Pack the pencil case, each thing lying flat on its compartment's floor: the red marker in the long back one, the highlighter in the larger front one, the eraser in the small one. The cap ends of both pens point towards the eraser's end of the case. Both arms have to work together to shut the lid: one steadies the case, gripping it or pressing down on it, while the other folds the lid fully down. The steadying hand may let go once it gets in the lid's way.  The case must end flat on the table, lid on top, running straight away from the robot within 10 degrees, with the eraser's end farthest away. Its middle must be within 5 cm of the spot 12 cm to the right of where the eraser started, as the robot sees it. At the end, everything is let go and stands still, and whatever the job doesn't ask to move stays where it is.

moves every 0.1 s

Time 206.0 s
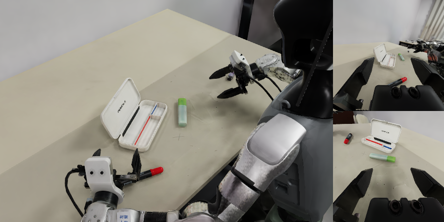C541 R537653453408537486482493598082e613637429 L475636375510491599598486489081e516636329

R496501498505495496466 L504505510494502502460
R491502496509489491466 L508510520488503504460
R484504492517480483480 L516519537477507508466
R481508489521474478500 L520525548470509511485
R481511488524471474500 L523529555466511513495
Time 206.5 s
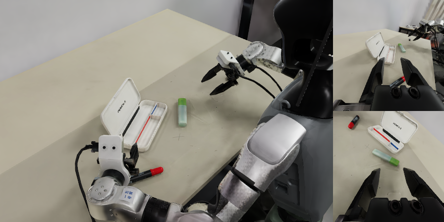C541 R530652450422557474455477586049e604631437 L480643388517520596598492484034e515635330

R482514489525471473500 L524529556466511513500e481485513
R483514490526471472500 L524531555465510513500e476483524
R484514492526471472500 L524534553464510512500
R484513492526471472500 L520530543470507509500
R484513495527472473500 L514526530475505507500
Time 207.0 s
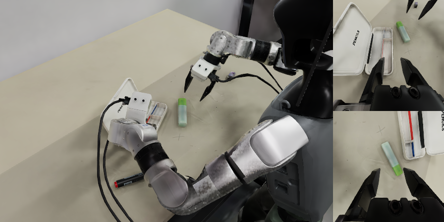C541 R520655444463590476413476543049e582620443 L490654412524565572595499470034e506629342

R484511496528472473500 L507517514485502504500
R483509498528472473500e441469477 L500508505493500503500
R487506502524477478500e451472475 L497502500
R493505506519483482500 L497498502
R499504506510492490500 L498497502
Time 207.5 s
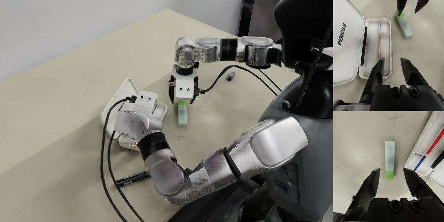C541 R513658441498600502400498501049e560610435 L492658413523573565595498468034e505628346

R500500506505497495500 L497496503
R500497507 L498496503
R499495504 L498496503
R498495502 L498496503
R497495502 L498496503
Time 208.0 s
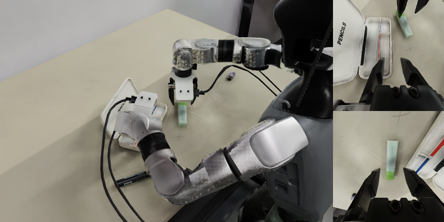C541 R513659441501600503400501499049e559610433 L492658413523573564595498469034e505628346

R498495503 L498496503
R498495503 L498496503
R497495503 L498496503
R498495503 L498496502
R498495503 L499497502
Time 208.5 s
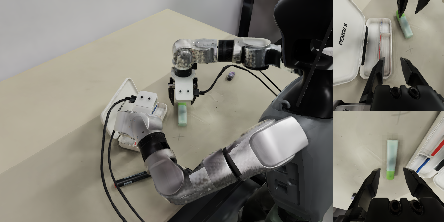C541 R514659441501600503400502499049e558610433 L492658414523573565595498469034e505628347

R497495502 L499497502
R498495504 L499497502
R498495503 L499497502
R497495502 L499498501
R497495503 L499498501
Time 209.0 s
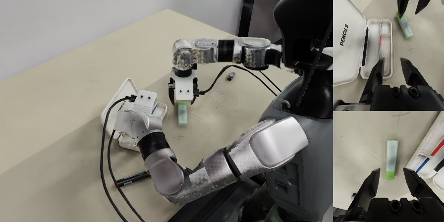C541 R514659442502600503400502500049e559610433 L491658414522573565595499469034e505628347

R498495503 L500498501
R497495502
R497495502
R498495503
R497495502
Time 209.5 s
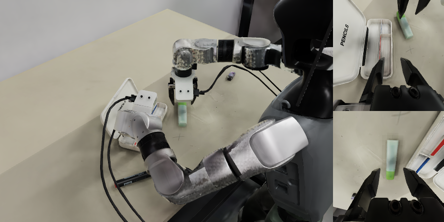C541 R514659441502600503400502499049e558610433 L491658414522573565595499469034e505628347

R497495502
R498495503
R497495503
R497495502
R498495503
